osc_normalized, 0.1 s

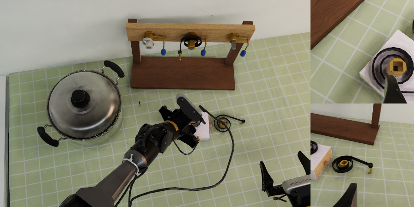R 172 -289 153, 94 5 -34, 9 -99 8, 100. L 336 -64 102, 34 -52 -78, -85 -52 -2, 35. Camera 95 74 987, 33 -5 -94, -15 -99 0

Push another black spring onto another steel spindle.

[0.000, 0.000, 0.000, 0.000, 0.000, 0.000, -1.00, 0.000, 0.000, 0.000, 0.000, 0.000, 0.000, 0.33]
